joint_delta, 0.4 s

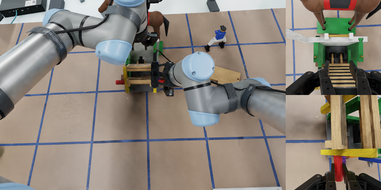R joints 103 -75 120 -159 -82 285, 534 -78 108, 34 23 -91, 94 -4 34, 18. L joints -111 -115 -82 -58 95 -18, 635 15 217, 26 -1 -96, -4 -100 0, 45. Camera 175 -20 791, 40 4 -91, -2 -100 -5

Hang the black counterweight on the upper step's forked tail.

R498501486512502498482 L500500500500500500501
